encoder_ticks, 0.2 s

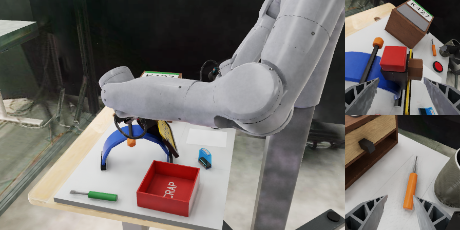R joints -81 -43 19 -98 82 -39 -82, 268 -313 86, 40 -58 -71, -81 -58 2, 35. L joints 67 -53 -52 -79 -29 39 -53, 407 65 207, 9 -76 -64, -78 -45 44, 62. Camera 131 865 680, 20 -85 -49, -97 -23 0
1124,1558,2261,930,2985,1601,1114,35,2807,1441,1460,1153,1719,2490,1445,62

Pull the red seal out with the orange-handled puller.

1118,1481,2278,1015,2972,1534,1067,34,2652,1355,1551,1366,1763,2435,1308,62
